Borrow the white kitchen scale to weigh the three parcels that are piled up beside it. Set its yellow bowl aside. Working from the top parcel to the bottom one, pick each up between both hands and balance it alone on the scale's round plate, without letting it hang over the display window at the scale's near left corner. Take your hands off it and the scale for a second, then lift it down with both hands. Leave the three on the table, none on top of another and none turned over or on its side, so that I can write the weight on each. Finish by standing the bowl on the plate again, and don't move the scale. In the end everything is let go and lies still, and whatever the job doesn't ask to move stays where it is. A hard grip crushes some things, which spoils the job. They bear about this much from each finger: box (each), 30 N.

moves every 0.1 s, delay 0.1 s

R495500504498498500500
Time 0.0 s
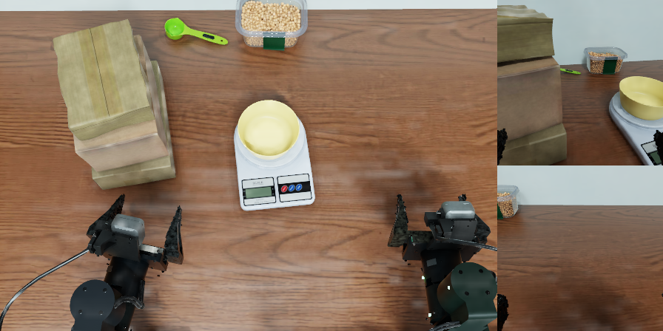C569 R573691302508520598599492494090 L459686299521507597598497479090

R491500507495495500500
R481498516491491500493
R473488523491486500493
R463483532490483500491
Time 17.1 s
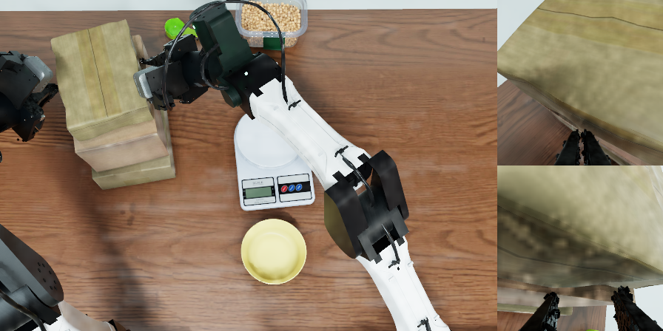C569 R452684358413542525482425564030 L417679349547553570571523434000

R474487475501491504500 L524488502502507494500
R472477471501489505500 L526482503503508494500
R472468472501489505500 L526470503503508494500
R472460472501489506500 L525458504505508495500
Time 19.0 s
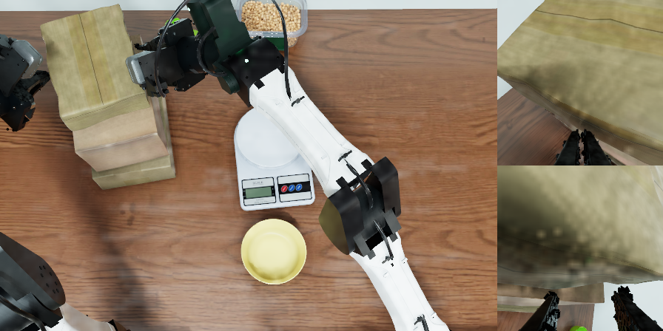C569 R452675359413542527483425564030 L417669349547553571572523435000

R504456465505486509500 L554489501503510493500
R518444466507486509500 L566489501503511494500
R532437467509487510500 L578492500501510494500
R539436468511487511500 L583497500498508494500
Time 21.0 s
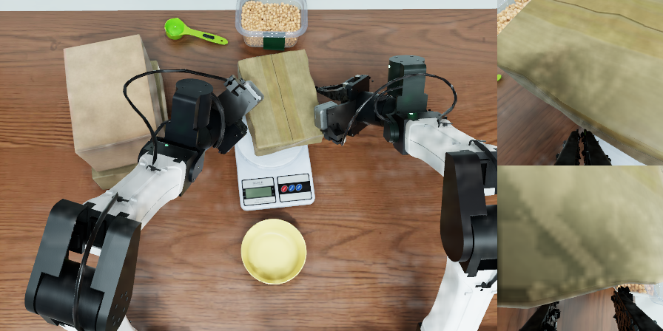C569 R531713359424545546491422562029 L494707352546559567567526431000

R471509472500486509500 L524534482496509498500
R472505472499486508500 L524528481495509498500
R472499474499486508500 L525520482496510497500
R472496474499486508500 L525517481496510497500
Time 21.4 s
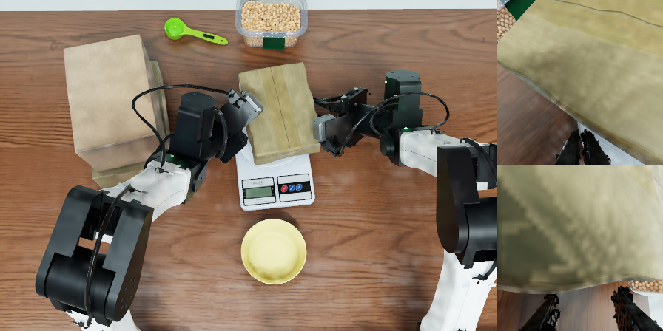C569 R531719357423544547492421560029 L494714351544559568568527432000

R472496474499486508500 L525517481495510497500
R472496474498486508500 L525517482494510497500
R472497474498486507500 L525517482494510497500
R472496475498486507500 L525517482494510497500
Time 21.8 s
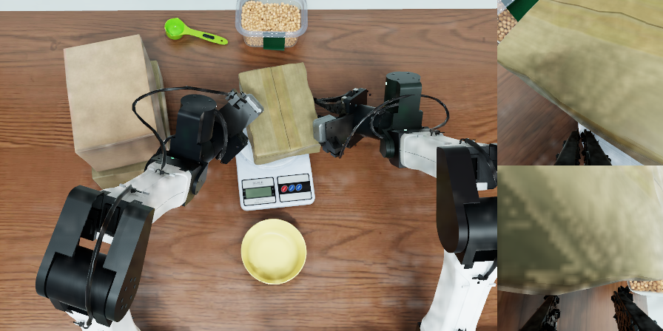C569 R531719357423543548492420560029 L494714351544558569568528433000

R472496475498486507500 L525517482494510497500
R472496475498486507500 L525517482494510497500
R472496475498486507500 L525517482494510497500
R472496475498486507500 L525517482494511497500
R475492478499487507500 L520512485495508498500
R477487482500488506500 L514507488497506499500
R485487487500492504500 L505507492497502501500
R492487493501495502500 L495506495498499502500
R500489498502498502500 L487506499498496502500
R508491502502500501500 L479506503498494502500
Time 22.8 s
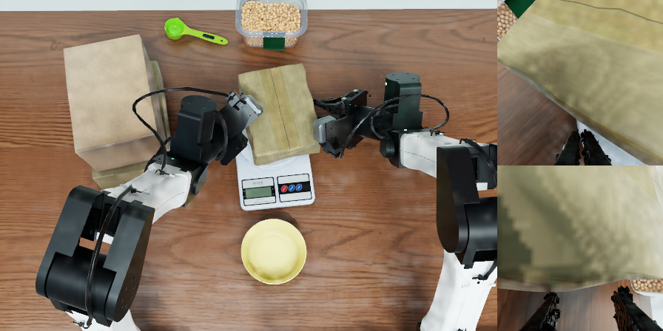C569 R531719356423544547492421561029 L494715350543559568569527433000

R511490503 L477504505499493502500
R513490504502501501500 L475502507499493502500
R511490504503501501500 L480502505500494502500
R507489503504500501500 L486501504500496502500
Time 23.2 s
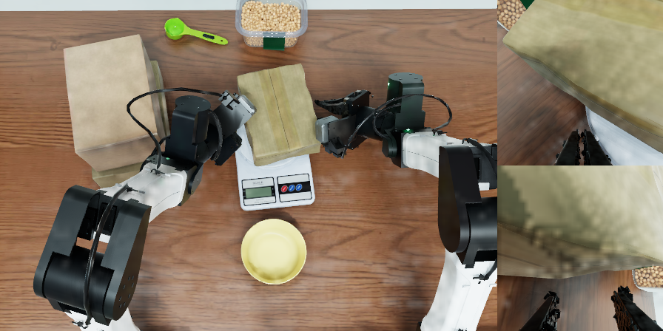C569 R533720356424544547493422562029 L490716351541560569571527434000

R503489502503499501500 L490500503500497502500
R503489501503499501500 L491500503500497501500
R503489502503499501500 L491500503501497501500
R503489502503499501500 L491500503501497501500
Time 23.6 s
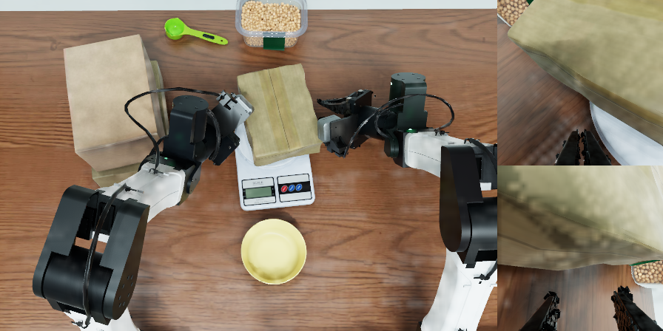C569 R533720357424544548494422562029 L489716351540561569571527435000

R502489501503499501500 L492500502
R501490501503499501500 L495500502
R500490501503499501500 L498499501
R500491501
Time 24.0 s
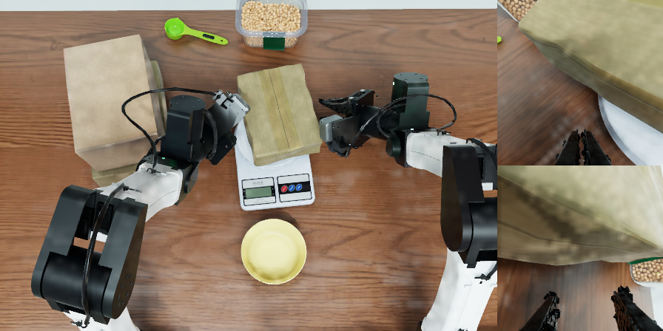C569 R534719357424543548494422562029 L487717351538561570572527437000

R500492501
R500495501
hold
hold
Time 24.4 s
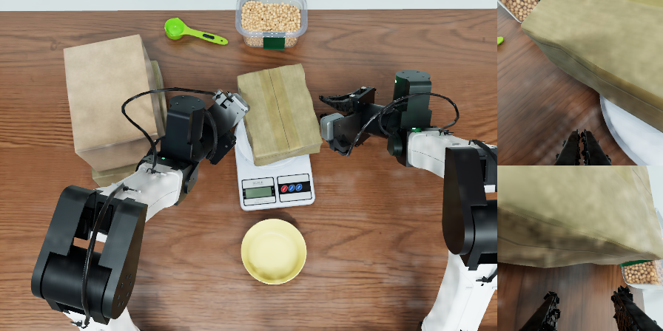C569 R534717357423542548494420560029 L487716351538561570572528437000

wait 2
R495501498500499500500 L505500498500501500500
R491501497500498500500 L510500496500503500500
R483502494499496500500 L518500493500505500500
R478502491499495500500 L525500491500507500500
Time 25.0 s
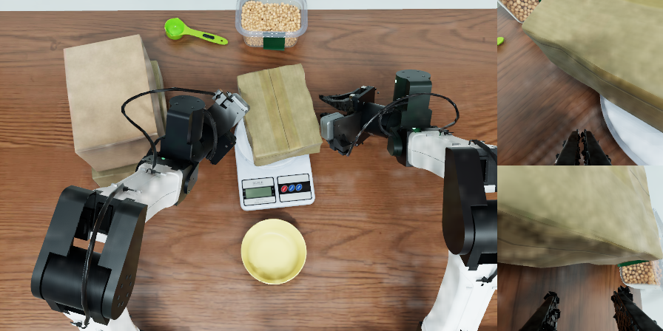C569 R534717357423541548494420559029 L487716351538561570572528437000

R472501488499493501500 L530498489500509499500
R472500486499492502500 L531496489500510498500
R474497485499491503500 L529492491501510496500
R473494483499489504500 L533487491501512494500
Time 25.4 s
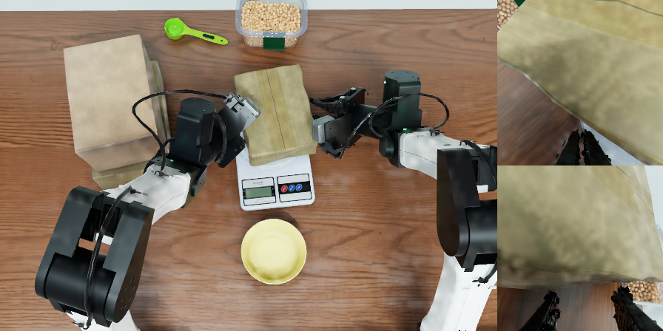C569 R529717356421541545492420559029 L492716350541561568570528434000

R471484483500489505500 L535477491502513494500
R469473483501488505500 L538467492504514493500
R469463485502488506500 L538457493505513492500
R470457486503488506500 L538453495505513492500
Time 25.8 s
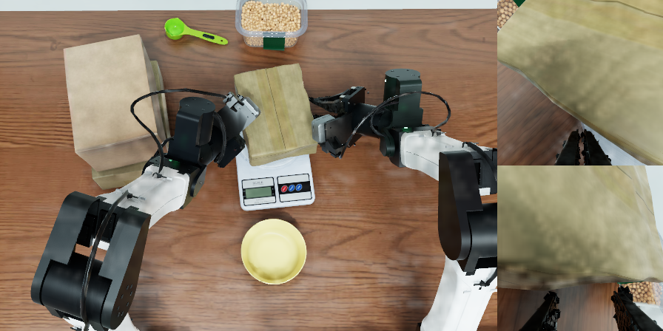C569 R529714355421541545491420559029 L492713349541560569570528434000

R470464487502488506500 L537458495503513493500
R470470488501488505500 L538465496502513493500
R470478488500488505500 L537474496502513493500
R470483488501488505500 L537479496502513493500
